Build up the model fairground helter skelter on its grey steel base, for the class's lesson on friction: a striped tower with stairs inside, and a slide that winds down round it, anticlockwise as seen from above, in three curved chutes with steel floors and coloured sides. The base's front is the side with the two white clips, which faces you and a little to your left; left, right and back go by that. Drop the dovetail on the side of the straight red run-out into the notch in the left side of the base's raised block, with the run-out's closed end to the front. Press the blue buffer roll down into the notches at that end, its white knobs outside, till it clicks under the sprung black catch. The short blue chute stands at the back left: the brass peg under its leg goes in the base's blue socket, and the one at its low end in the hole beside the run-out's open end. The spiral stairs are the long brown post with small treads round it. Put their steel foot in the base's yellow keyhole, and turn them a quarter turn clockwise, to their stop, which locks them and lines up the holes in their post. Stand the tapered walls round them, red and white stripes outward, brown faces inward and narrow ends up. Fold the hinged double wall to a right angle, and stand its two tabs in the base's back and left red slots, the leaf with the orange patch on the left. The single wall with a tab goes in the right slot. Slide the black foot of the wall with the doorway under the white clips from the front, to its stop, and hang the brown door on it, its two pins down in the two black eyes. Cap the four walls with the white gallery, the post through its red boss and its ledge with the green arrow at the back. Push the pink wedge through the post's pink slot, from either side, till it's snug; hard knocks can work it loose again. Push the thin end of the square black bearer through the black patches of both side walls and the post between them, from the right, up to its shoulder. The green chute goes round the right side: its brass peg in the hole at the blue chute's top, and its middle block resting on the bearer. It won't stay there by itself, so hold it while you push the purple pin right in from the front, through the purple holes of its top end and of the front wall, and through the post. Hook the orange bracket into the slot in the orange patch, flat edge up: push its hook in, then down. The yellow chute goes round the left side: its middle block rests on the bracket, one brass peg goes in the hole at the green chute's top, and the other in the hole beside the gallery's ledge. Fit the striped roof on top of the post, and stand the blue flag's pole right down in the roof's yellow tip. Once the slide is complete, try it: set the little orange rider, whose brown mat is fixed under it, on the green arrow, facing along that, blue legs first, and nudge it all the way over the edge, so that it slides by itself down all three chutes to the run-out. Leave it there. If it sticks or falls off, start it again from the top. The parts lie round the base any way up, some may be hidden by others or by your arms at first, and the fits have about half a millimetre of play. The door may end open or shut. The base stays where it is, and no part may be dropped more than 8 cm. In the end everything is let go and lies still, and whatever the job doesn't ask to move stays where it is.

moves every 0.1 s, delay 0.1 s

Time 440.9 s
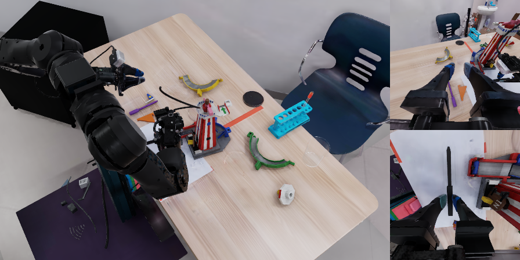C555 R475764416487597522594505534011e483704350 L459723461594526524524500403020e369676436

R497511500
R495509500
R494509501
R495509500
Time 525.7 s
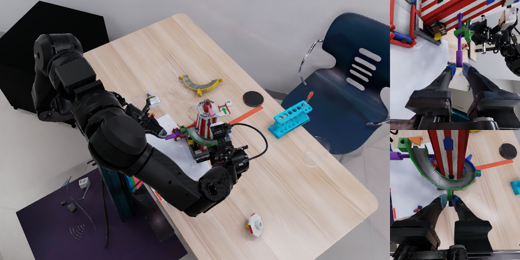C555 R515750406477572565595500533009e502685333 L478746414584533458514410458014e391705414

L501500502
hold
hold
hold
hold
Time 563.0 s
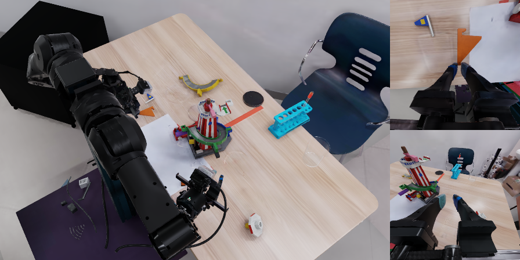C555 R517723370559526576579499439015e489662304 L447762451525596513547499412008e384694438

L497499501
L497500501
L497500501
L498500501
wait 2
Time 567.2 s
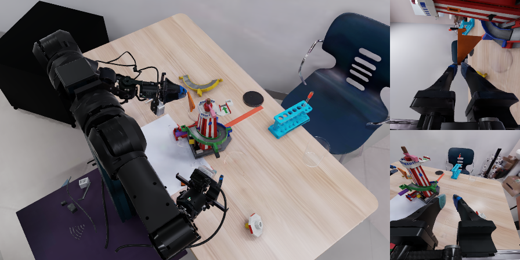C555 R517723370559526576579499439015e489662304 L495734452599515503485599499008e400695449

L521488500514514493494
L519489499513512495494e517505499
L517490498511510496494e515505498
L514492496506506496494
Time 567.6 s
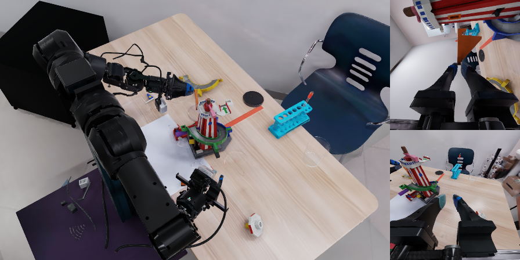C555 R517723370559526576579500439015e489662304 L501731452599509487494598519008e405696450

L511495493504505497494
L509496492503504498494
L507498492502503499494
L506499490
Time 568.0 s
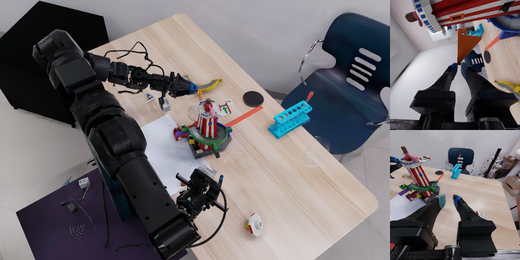C555 R517723370559526576579500439015e489662304 L504729451598506483498597525008e408697450

L506499490
L505499491e501506493
L503500493e501505493
L502500496
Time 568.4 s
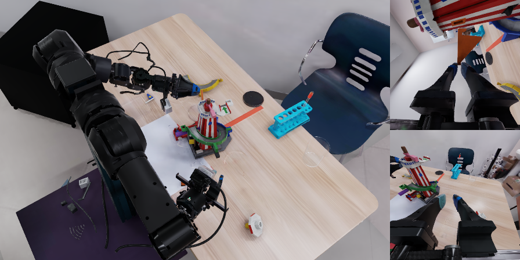C555 R517723370559526576579500439015e489662304 L506728449598506482499596526008e409698449

L500503495
L501501496
L501501496
L501501497
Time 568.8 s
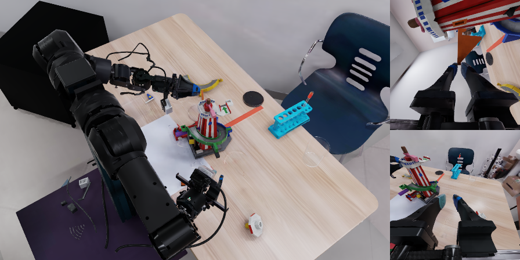C555 R517723370559526576579500439015e489662304 L506729449598506482499597526008e409698448

hold
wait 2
L497500501
L494499503
L494499503
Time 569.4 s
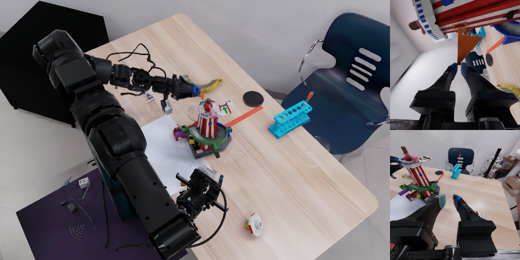C555 R517723370559526576579500439015e489662304 L506729447598506481499597525008e409698448

L494499505
L494500503
L496500503
L498500502
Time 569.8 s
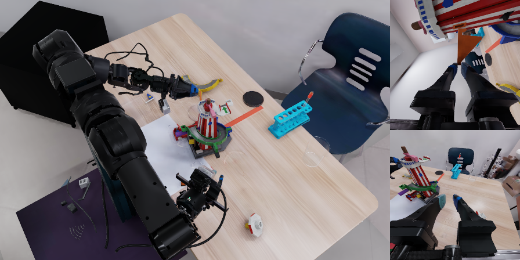C555 R517723370559526576579500439015e489662304 L504729448598506481499597525008e408698449

L499499503
L499499503
L499499502
L499499502
L499499502
hold
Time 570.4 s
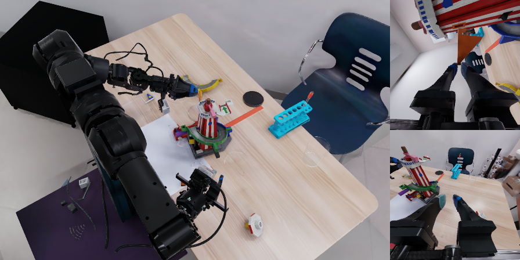C555 R517723370559526576579500439015e489662304 L504729448598506481499597525008e407698449

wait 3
L503500499
L506499498499501499494
L507499498499502499494
L507499497
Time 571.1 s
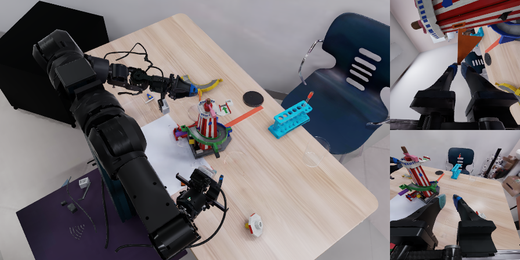C555 R517723370559526576579500439015e489662304 L504729448598506480499597525008e408698449

L507498497499502499494
L506498497
L504499498
L503499498
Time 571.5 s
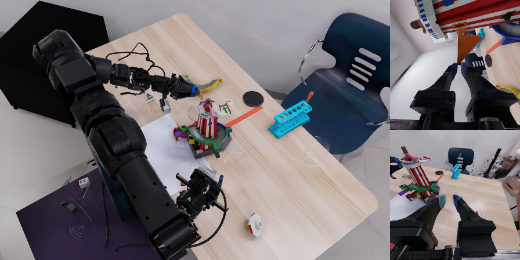C555 R517723370559526576579500439015e489662304 L505729448598505479500597524008e409698448

L502499498
L502499497
L502499497
L502499498
hold
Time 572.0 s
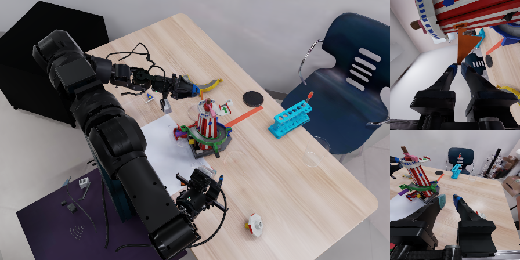C555 R517723370559526576579500439015e489662304 L506729448598505479500597524008e410698448

hold
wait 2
L501502498
L501503497500500501494
L502501496
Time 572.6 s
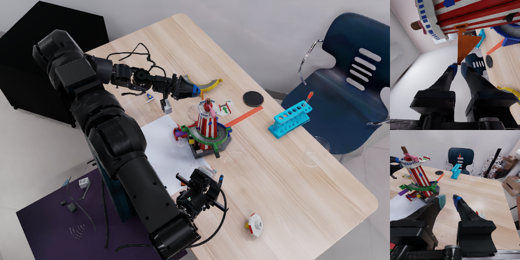C555 R517723370559526576579500439015e489662304 L506729447597505478500597524008e410699448

L501499497
L502498497
L501499497
L501499497
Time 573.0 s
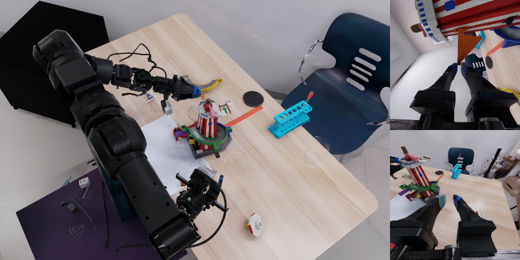C555 R517723370559526576579500439015e489662304 L507729446597506478500597524008e410699448

L502499497e500504494
L502499498e500505494
L501498499
L499501499496497500494
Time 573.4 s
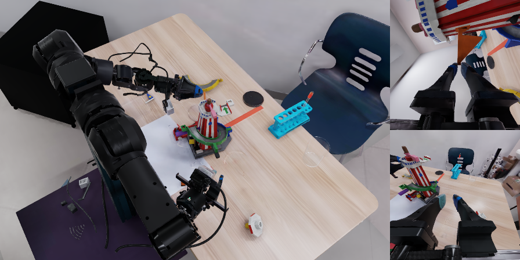C555 R517723370559526576579500439015e489662304 L508728446597505478500597524008e410700447

L498502500495495499494
L496503499492492499494
L494505498491490499494
L494505496490490498494
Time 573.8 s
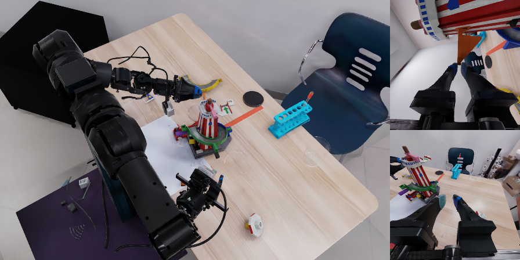C555 R517723370559526576579500439015e489662304 L507729446599504485499598518008e409701445

L494506495490490497494
L500500500500500500494
L500500500500500500494
L500498503
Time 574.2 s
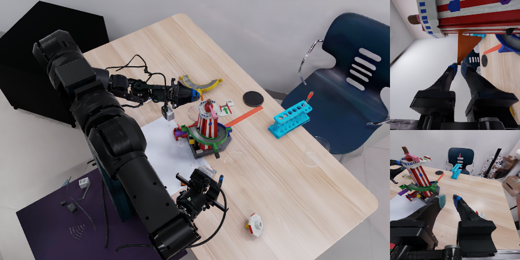C555 R517723370559526576579500439015e489662304 L506730445600502492499599510008e407702442

L499500502
L500499502
L500498502
L498499502498496498494
L497500501496494498494
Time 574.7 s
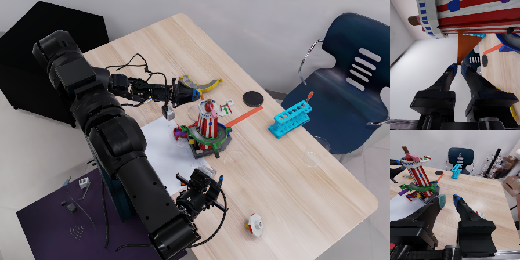C555 R517723370559526576579500439015e489662304 L506730446600501493499599511008e408702442

L496501500495493497494
L496501499495493497494
L496501499495493498494
L496501499495494498494
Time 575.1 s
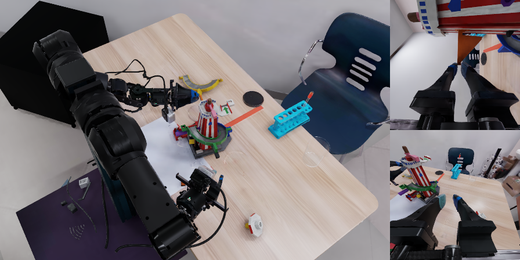C555 R517723370559526576579500439015e489662304 L505731446600499501501600505008e407704439

L498500498497496499494e497505488
L499501498e498504489
L499500498
L500500497
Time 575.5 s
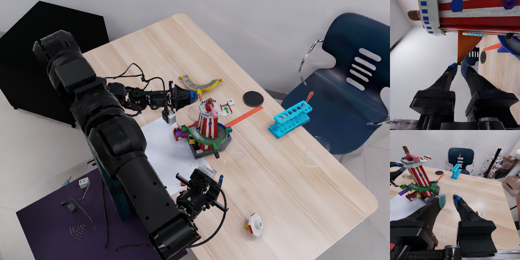C555 R517723370559526576579500439015e489662304 L504731445600498506502600502008e406705436

L501500497
L501500497
L500500497
L500500497
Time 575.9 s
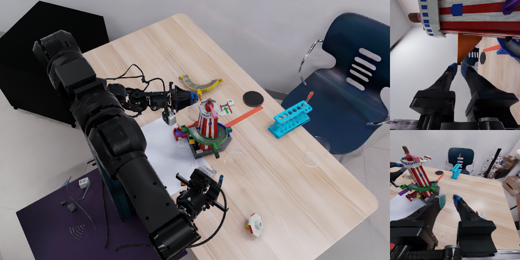C555 R517723370559526576579500439015e489662304 L504731444600498506502600502008e406705435

hold
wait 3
L500501501499500500494
L500503502498499499494
L500504502
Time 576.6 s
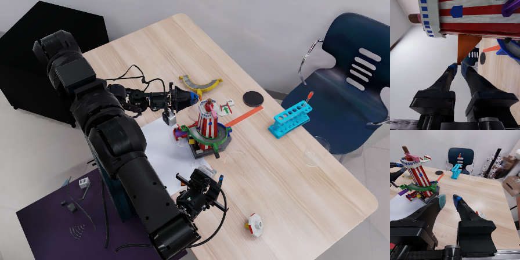C555 R517723370559526576579500439015e489662304 L504731444600498506502600502008e406706435

L501505501
L500506501
L500505501
L500504501
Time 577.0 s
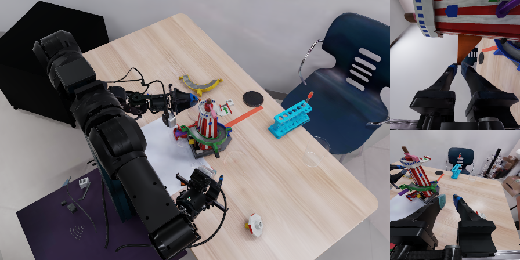C555 R517723370559526576579500439015e489662304 L504733444600497507503600500008e407706434

L501503501e502503492
L501503501e502503492
L500503501
L500503501
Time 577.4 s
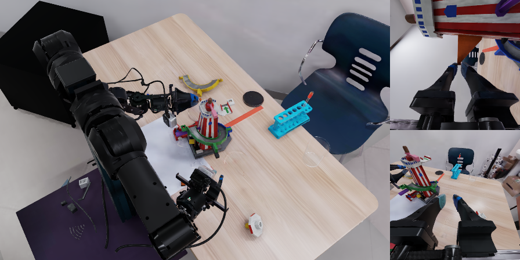C555 R517723370559526576579500439015e489662304 L505733444600496507504600501008e408707432

L500502501
L500502500
L500502500
L500502500
L500502501
L500502500
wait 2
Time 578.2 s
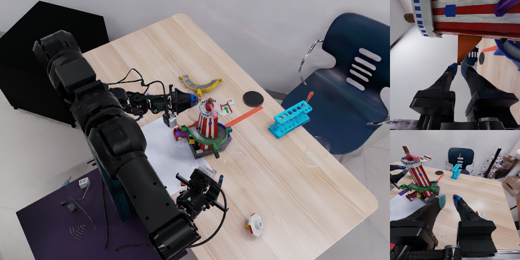C555 R517723370559526576579500439015e489662304 L505734444600496507504600500008e408707432

hold
L499500501500500501494
L498500502499499502494
L499501502
L499503501
hold
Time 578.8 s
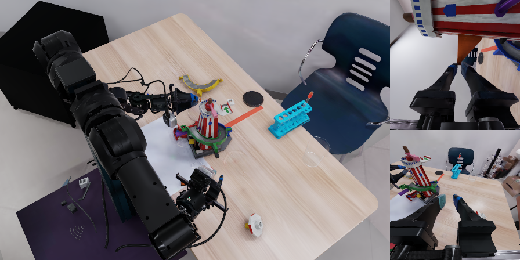C555 R517723370559526576579500439015e489662304 L505734444600497507503600500008e407707432

hold
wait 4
L499500501500499500494
L500498502500498499494
L500498502500498499520
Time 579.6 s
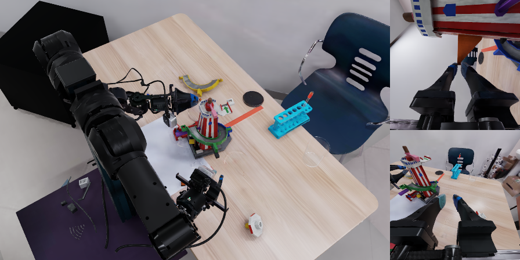C555 R517723370559526576579500439015e489662304 L505734444600497508503600500008e407707432

L500499501499499499520
L500498500500500499515
L500495499
L501495499
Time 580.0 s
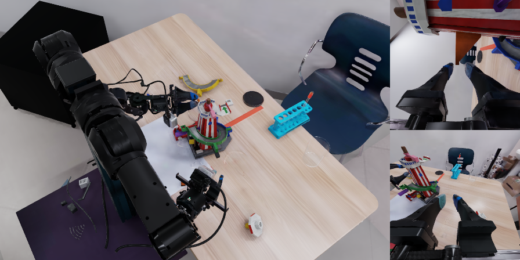C555 R517723370559526576579500439015e489662304 L504735445600498510502600499025e408707432

L500496499
L500497500
L496498500
L493499500
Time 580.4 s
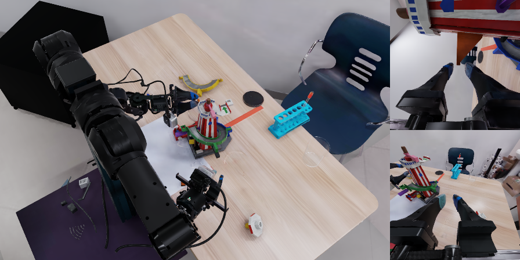C555 R517723370559526576579500439015e489662304 L504734445600497509503600499025e407707432

L485501498
L478502499
L475503500498499500500
L476504502495498500500e482498490
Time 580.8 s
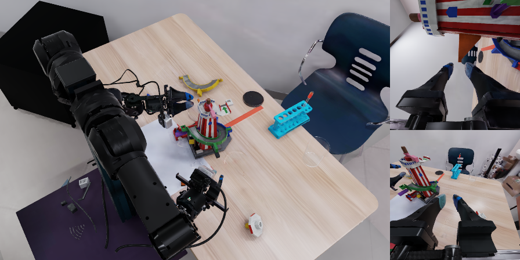C555 R517723370559526576579500439015e489662304 L499734444600496509504600499025e403706431

L485506506490495498500e492502486
L492507511484492497500
L499507509482492496500
L500506510483491496500
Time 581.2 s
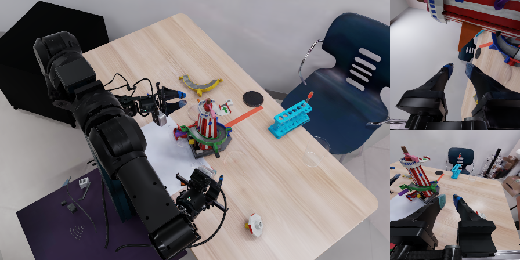C555 R517723370559526576579500439015e489662304 L494735448598495517508598483025e400707427

L500505510483491495500e508505482
L500503510483492495500e507505481
L498505511481490495500
L497506509482491496500
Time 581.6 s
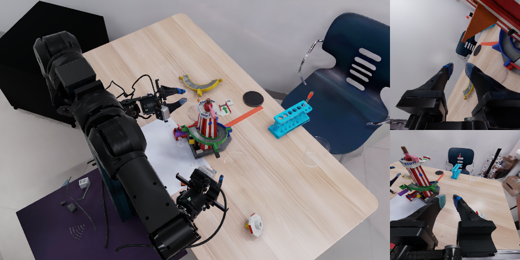C555 R517723370559526576579500439015e489662304 L494736453595494531518591463025e403708422

L497506508482492496500
L496505509483492495500
L496505508483491495500
L496506507482491496500
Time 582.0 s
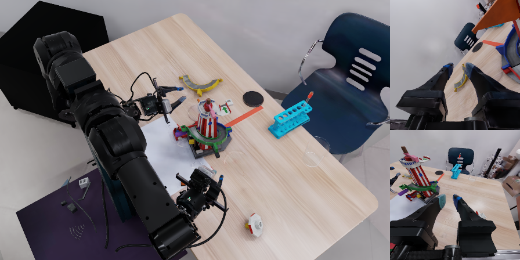C555 R517723370559526576579500439015e489662304 L492738457590497543529578445025e404709419

L496506506482492496500
L496505506482491495500
L496505506482491495500
L497506505482491495500
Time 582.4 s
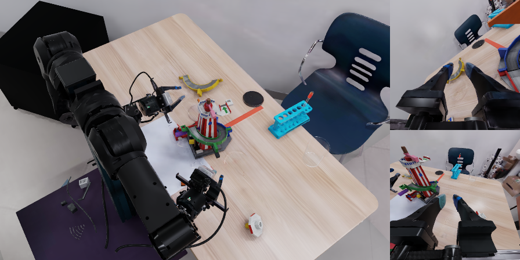C555 R517723370559526576579500439015e489662304 L491740460585503552539563433025e405709416

L497506505483492495500
L497506504482492495500
L498506504482492495500
L499506504482492495500e500500502
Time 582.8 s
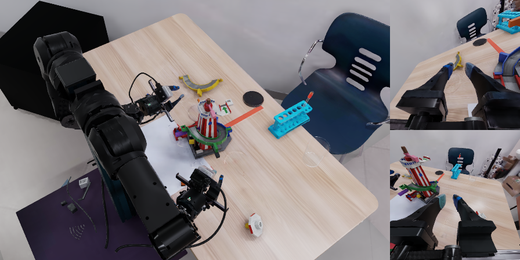C555 R517723370559526576579500439015e489662304 L489743463578513561552540425025e406709412

L499506504482492495500e499500505
L501505503484494496500
L500504505484493495500
L501505505483492495500
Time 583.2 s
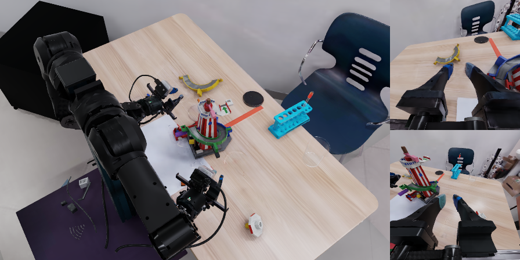C555 R517723370559526576579500439015e489662304 L488747464572525565563517424025e406709412

L503504504483492494507e504501504
L505503504483492494507e503501508
L506503504485494495505
L505503507485493495500
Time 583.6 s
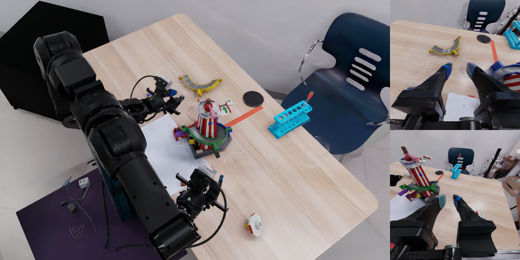C555 R517723370559526576579500439015e489662304 L488750465567537565571493430032e408710412

L505504507483492495500
L507503506483492494500e508501508
L509502506483492493500e508501512
L509503508485493495500
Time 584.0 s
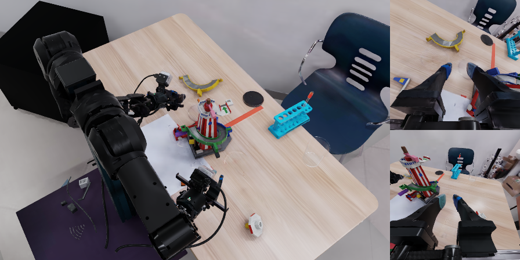C555 R517723370559526576579500439015e489662304 L489754467562549562578472444032e410710413

L509503511485493495500
L508504511484492495500
L511504511483491494500
L512504511483491494500e516499516
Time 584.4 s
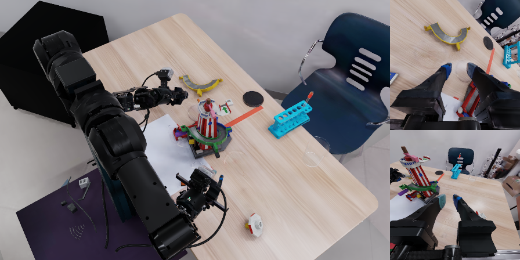C555 R517723370559526576579500439015e489662304 L491756470559558556581456460032e415710416

L513502512486492495500e514498518
L511501514491495497500
L510501513494496498500
L509502511496497498500
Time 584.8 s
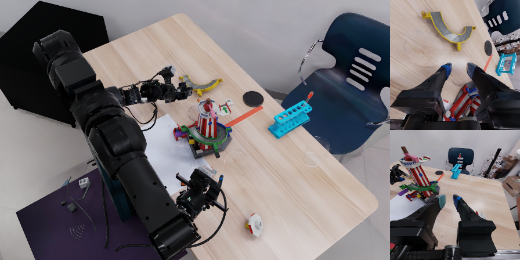C555 R517723370559526576579500439015e489662304 L494759473557565550581446478032e420710420

L509502508497498498500
L507500506e504498511
L507500505e502498512
L505501507
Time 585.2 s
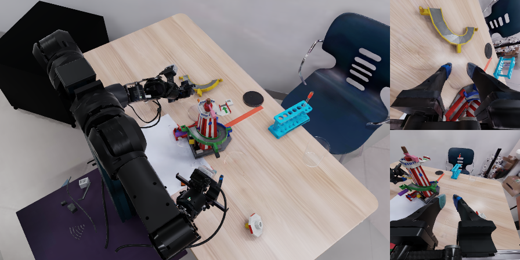C555 R517723370559526576579500439015e489662304 L497761475557567548580443483032e423709423

L504502508
L505501506
L505499504
L504498502
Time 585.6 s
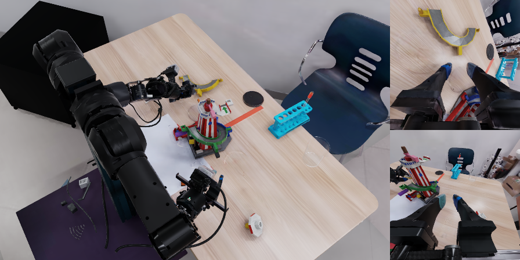C555 R517723370559526576579500439015e489662304 L497762476556567548581444483032e424708425

L503497502
L502497501
L502497501
L502498501
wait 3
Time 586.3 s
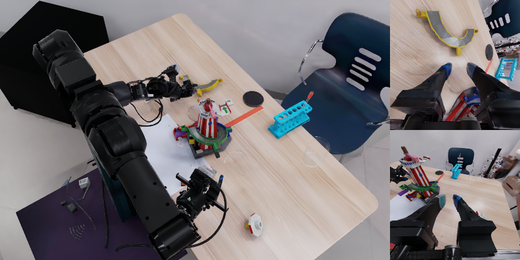C555 R517723370559526576579500439015e489662304 L498762477557567548581444482032e425708425

hold
L503504504500500500489
L505507507500499500489
L509510509500500500493
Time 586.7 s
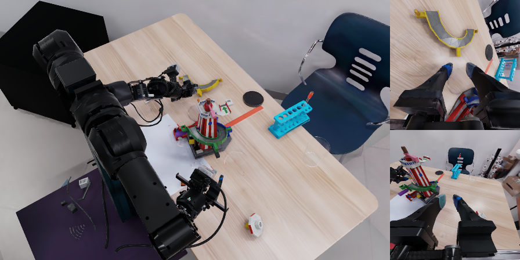C555 R517723370559526576579500439015e489662304 L499763478557566549581444482026e426708426

L514511510
L513510509
L513506507
L511503504
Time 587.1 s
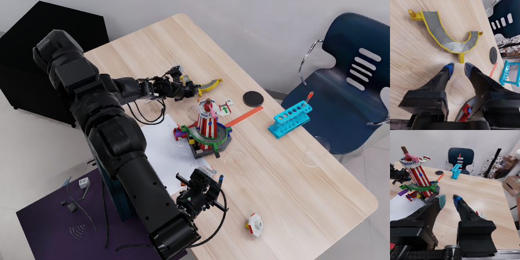C555 R517723370559526576579500439015e489662304 L501767482557566549581444481023e433704431

L509503503
L507502502
L506502501
L506501500
